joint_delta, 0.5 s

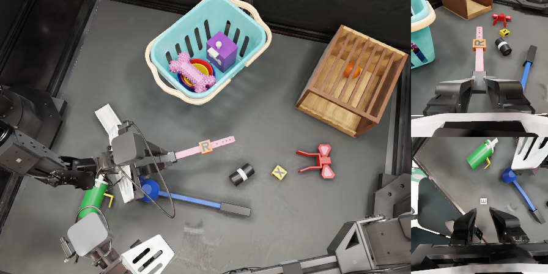R joints 25 44 -42 -15 76 63, -204 96 116, 11 30 -95, 81 -58 -9, 39. L joints -22 4 54 99 42 -138, 1 91 71, 41 -71 -58, -86 -50 1, 23. Camera -115 -29 700, 28 8 -96, 24 -97 -1

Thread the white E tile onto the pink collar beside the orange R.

R496580465500506496501 L500500500500500500477
